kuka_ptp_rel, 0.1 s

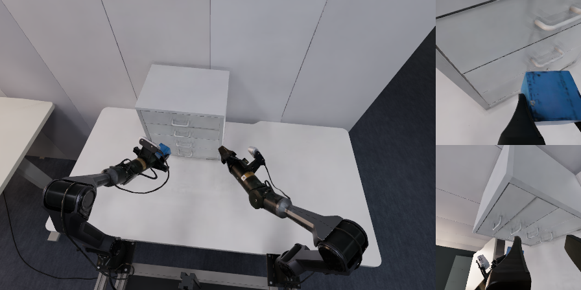R joints 42 78 -35 26 -27 40, 328 -68 292, 82 53 -24, 6 -49 -87, 59. L joints -7 92 -33 37 -25 -18, 380 205 172, 76 -34 -56, -46 -88 -9, 49. Camera -133 -50 1034, 56 2 -83, 7 -100 2

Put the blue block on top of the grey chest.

R: GRIP(58.3)
L: PTP_REL {A1 -1.51, A2 -3.27, A3 -1.51, A4 0.46, A5 4.29, A6 -2.39}
L: GRIP(5.6)
